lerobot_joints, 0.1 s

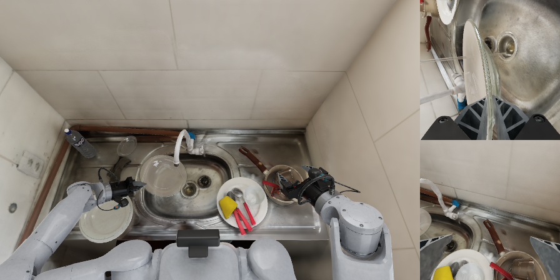R joints -25 65 60 -130 122 50 33, 256 -292 411, 77 24 -59, 30 -96 0, 82. L joints 55 23 -29 -119 25 -43 5, 320 253 115, 38 -71 -59, -28 52 -81, 5. Camera 8 -23 1082, 48 -2 -88, -2 -100 1
{"right_j1.pos": -24.6, "right_j2.pos": 65.5, "right_j3.pos": 60.5, "right_j4.pos": -130.0, "right_j5.pos": 121.6, "right_j6.pos": 49.6, "right_j7.pos": 33.2, "right_grip.pos": 99, "left_j1.pos": 54.7, "left_j2.pos": 22.8, "left_j3.pos": -29.1, "left_j4.pos": -119.5, "left_j5.pos": 25.0, "left_j6.pos": -43.2, "left_j7.pos": 5.5, "left_grip.pos": 6}

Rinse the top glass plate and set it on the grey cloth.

{"right_j1.pos": -24.6, "right_j2.pos": 65.5, "right_j3.pos": 60.5, "right_j4.pos": -130.0, "right_j5.pos": 121.6, "right_j6.pos": 49.6, "right_j7.pos": 33.2, "right_grip.pos": 99, "left_j1.pos": 53.4, "left_j2.pos": 28.3, "left_j3.pos": -23.5, "left_j4.pos": -113.4, "left_j5.pos": 25.2, "left_j6.pos": -44.2, "left_j7.pos": 12.3, "left_grip.pos": 0}
